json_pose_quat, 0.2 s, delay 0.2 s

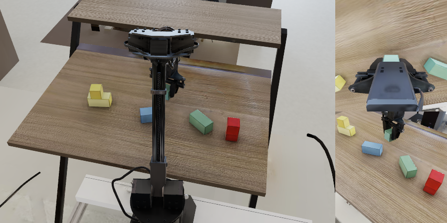R 349 65 50, -3 0 -100, -26 -96 1, 29. Camera -321 -91 646, 69 16 -70, 22 -97 0
{"arm": {"position": [0.349, 0.065, 0.050], "rotation": [0.004, 0.991, -0.133, -0.013], "gripper": 0.029}}

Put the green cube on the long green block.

{"arm": {"position": [0.317, 0.010, 0.068], "rotation": [0.000, 0.976, -0.219, -0.004], "gripper": 0.018}}
